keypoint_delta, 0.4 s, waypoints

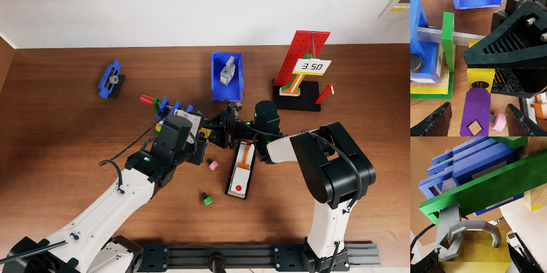R -7 681 295, -99 10 6, 7 92 -39, 44. L -27 665 255, 39 75 54, 91 -21 -36, 49. Camera 790, -1 93 37, 100 1 0

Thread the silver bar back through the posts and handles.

R500500500501512495499488505 L499502502499500499507499496
